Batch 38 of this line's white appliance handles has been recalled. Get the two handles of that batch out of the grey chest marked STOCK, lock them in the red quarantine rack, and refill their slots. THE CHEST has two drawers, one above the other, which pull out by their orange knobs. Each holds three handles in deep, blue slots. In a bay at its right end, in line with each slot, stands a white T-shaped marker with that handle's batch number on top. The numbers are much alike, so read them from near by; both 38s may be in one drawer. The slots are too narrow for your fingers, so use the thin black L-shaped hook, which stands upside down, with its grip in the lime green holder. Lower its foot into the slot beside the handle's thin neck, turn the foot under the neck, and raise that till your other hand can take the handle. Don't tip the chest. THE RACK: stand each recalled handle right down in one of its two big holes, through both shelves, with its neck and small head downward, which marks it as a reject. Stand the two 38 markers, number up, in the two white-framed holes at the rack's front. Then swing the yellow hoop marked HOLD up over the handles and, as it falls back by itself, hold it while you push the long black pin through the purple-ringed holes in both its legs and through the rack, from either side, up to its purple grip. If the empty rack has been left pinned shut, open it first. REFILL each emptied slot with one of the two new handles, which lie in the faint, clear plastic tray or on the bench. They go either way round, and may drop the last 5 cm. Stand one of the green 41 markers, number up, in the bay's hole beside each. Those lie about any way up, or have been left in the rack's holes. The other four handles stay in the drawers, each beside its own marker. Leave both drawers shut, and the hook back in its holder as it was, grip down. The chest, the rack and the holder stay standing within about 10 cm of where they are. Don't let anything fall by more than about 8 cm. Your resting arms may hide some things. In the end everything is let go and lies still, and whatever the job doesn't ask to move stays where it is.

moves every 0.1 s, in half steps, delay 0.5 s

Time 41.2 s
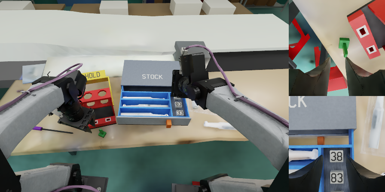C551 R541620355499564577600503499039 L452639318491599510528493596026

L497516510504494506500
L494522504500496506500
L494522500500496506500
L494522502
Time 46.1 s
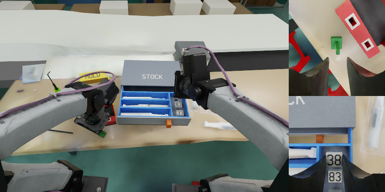C551 R541621354499566576600503500026 L460643321468592523538490592031

R497444512514500503490 L488508499503500510500
R497450512514500505490 L488504499501500508500
R497452512514500503490 L490502499500500506500
R497454512512500503490 L490502499
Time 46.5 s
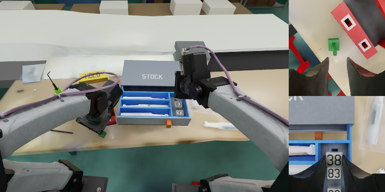C551 R542620353499567574600502499026 L460643322465590527540489591031

R497454512512500503490 L492502497
R497462508510500503490 L492502497
R498478504506500501490 L496502498
R500492502
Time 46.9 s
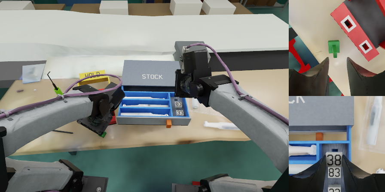C551 R542619354499567574600502499026 L460644322462588528541489590031

hold
hold
hold
hold
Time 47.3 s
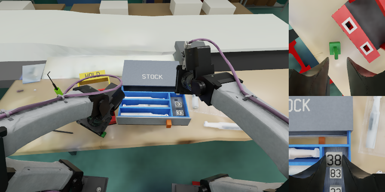C551 R541613355498563578600504500026 L459644322461587528541490590031

hold
L498500500500496504495
L496498498500492506495
L496498500500492504500
L496494504502494502500
L498492504
L500492504
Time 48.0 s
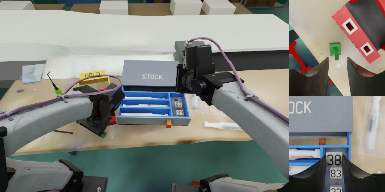C551 R541613355498562578600504500026 L459644322460587528542490590030

L500492504
L500492504
L502492506
L502492506
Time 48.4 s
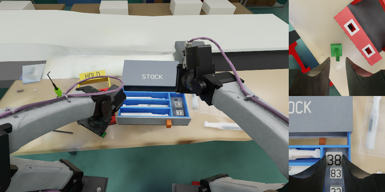C551 R541613355498562578600504500026 L458645321458586527540491591027

L503492508
L502494506
L502496506
hold
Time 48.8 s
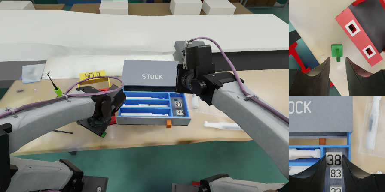C551 R541613355498562578600504500026 L458645321457586527539491592027

hold
hold
hold
hold
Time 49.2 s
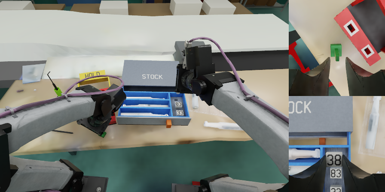C551 R541613355498562578600504500026 L458644322457586527539490592027

L500510500496500502500
L498520498492500505500
L498516498494500504500
L500516500494500504500
L500516500494500502500
L500520502494500502500
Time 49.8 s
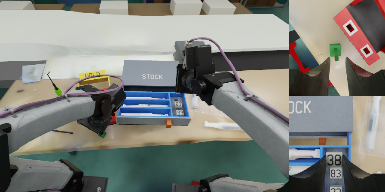C551 R541613355498563578600504500026 L458644322457586527539490592027

L502512502
L502514502498500500500
L502516502496500502500
L502520500494500502500
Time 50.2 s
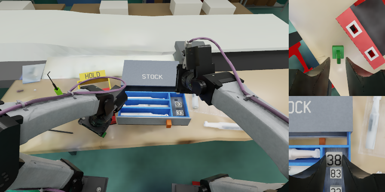C551 R541613355498563578600504500026 L458647321454586522539497592027

L502516502
L502508504
L502504504
L502502502
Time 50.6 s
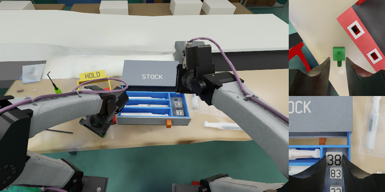C551 R541613355498563578600504500026 L458649321453586521539499592027

L502504502
L502504502
hold
hold
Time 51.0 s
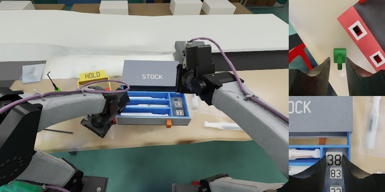C551 R541613355498563578600504500026 L458651321452586518539502592027

L500502496
L500502496
L500502496
L500502496
hold
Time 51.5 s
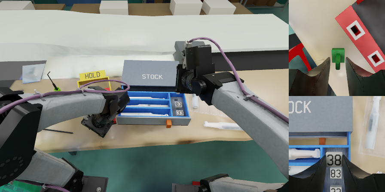C551 R541613355498563578600504500026 L458651322452586519539501592027

L500502496
L500502496498500500473
L500502498498500500473
L500502498498500500490
L500502498500500500494
L500502498500500500494
L500502498498500500494
R493484485 L502484498506500496494
R483466469498498502490 L504466500513502493494
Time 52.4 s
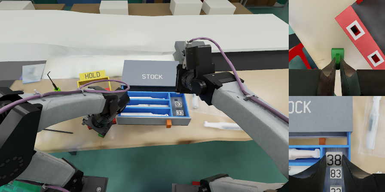C551 R541613355498563578600504500026 L458651322452586519539501592007

R468446458500496502490 L504456502515502491494
R452428454506494505490 L502454498513502491494
R444424451508494505490 L500458498511502493494
R463446467506500505490 L502468500510502495494
R455462472506500505490 L494456502506504498494
R443474469502500504490 L484440503502506500494
